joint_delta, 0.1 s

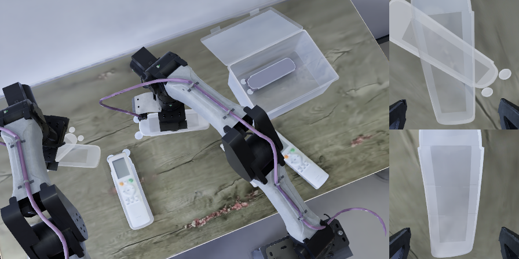R joints 23 142 126 -75 0 -52, 439 -47 62, -1 -1 -100, 97 -26 -1, 80. L joints 4 133 112 -67 0 -56, 458 264 70, 3 0 -100, 87 -50 3, 81. Camera 72 38 1047, 29 -12 -95, -37 -93 0

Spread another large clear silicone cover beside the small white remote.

R505508512491497501501 L509532554453501468501
